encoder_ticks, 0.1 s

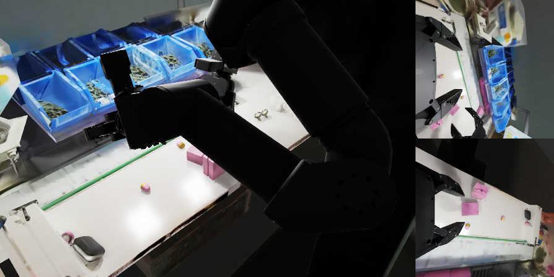R joints -23 -25 63 -124 31 58 74, 254 82 68, -13 48 -87, 96 26 0, 79. L joints 56 8 46 -160 23 48 -35, 264 333 211, 78 -21 -59, -27 -96 0, 108. Camera -351 632 692, 57 -53 -62, -69 -73 -1
1782,1765,2770,634,2395,2713,2885,79,2681,2136,2573,224,2309,2595,1648,108

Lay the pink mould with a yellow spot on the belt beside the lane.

1770,1765,2784,638,2408,2710,2902,80,2681,2136,2573,224,2309,2595,1648,108
